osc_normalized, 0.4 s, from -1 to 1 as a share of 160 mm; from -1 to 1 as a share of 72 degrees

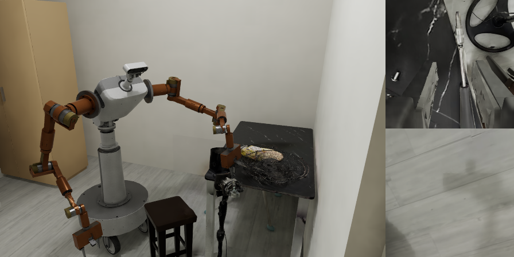R 392 -428 -340, 12 0 -99, 1 -100 0, 84. L 904 263 75, 9 11 -99, 4 -99 -11, 20. Base. Camera 1726 -1078 920, -61 72 -34, 76 65 0

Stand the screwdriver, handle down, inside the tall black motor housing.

[0.000, 0.000, 0.000, 0.000, 0.000, 0.000, -1.00, -0.066, -0.039, -0.061, -0.088, 0.077, 0.005, 0.56, 0.000, 0.000, 0.000]
